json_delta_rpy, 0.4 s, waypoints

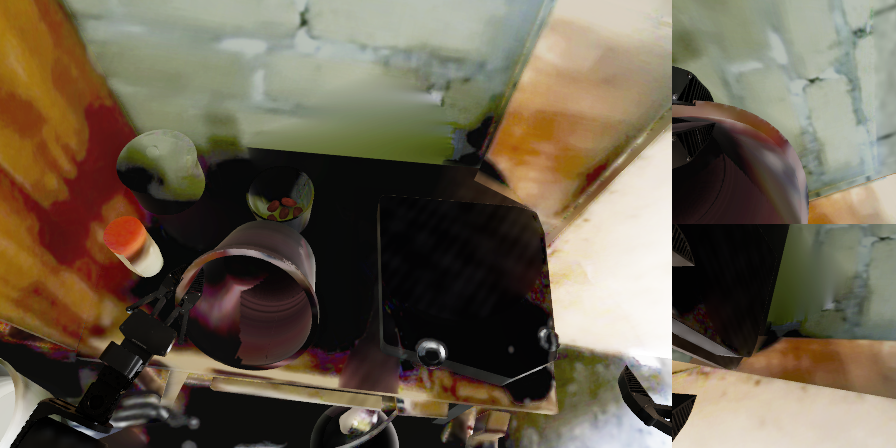R 366 -452 242, 90 33 -29, 35 -94 2, 94. L 463 276 247, 89 -45 4, -41 -84 -35, 11. Camera 155 21 995, 48 2 -88, 5 -100 0

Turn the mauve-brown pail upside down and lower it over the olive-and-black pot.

{"left": {"position": {"x": -14.4, "y": 0.9, "z": -23.4}, "rotation": {"roll": 2.2, "pitch": -13.8, "yaw": -3.7}, "grip": 0.00}}
